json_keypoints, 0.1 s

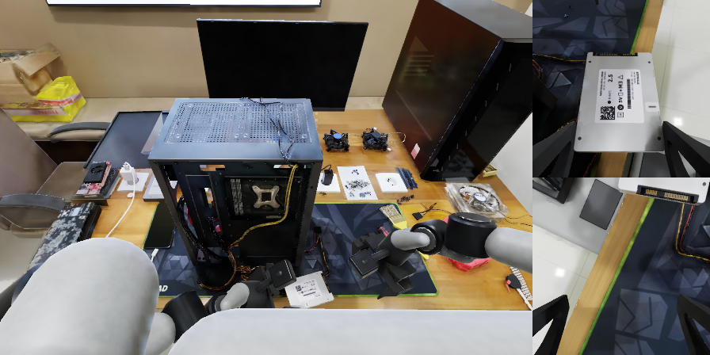R 326 -178 89, -14 30 -94, 90 44 0, 90. L 290 2 78, 24 -80 -55, -96 -28 -1, 69. Base. Camera 64 57 689, 70 0 -72, 1 -100 0
{"right": {"points": [343.1, -213.7, 202.8, 277.1, -202.1, 89.2, 375.7, -154.2, 89.7]}, "left": {"points": [261.0, 97.6, 143.9, 247.2, -11.1, 77.7, 332.7, 14.3, 78.2]}, "base": [0.0, 0.0, 0.000]}

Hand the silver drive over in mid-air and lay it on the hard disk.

{"right": {"points": [336.6, -216.2, 204.3, 273.7, -214.3, 88.3, 365.7, -154.1, 91.5]}, "left": {"points": [259.5, 126.0, 147.2, 262.7, 22.8, 81.3, 310.2, 35.7, 81.8]}, "base": [-0.1, -0.2, 0.000]}
